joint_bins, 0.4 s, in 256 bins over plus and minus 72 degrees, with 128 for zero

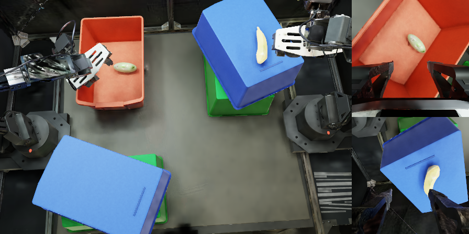R joints -4 -31 8 -27 110 85, 103 -294 367, 40 0 -92, 10 99 4, 56. L joints 23 -23 43 24 53 -116, 182 228 164, 41 -18 -89, 55 -73 40, 56. Camera -285 9 1061, 31 -1 -95, -6 -100 -1

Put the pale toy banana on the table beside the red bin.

118 134 126 129 118 121 217 136 140 119 122 137 119 217
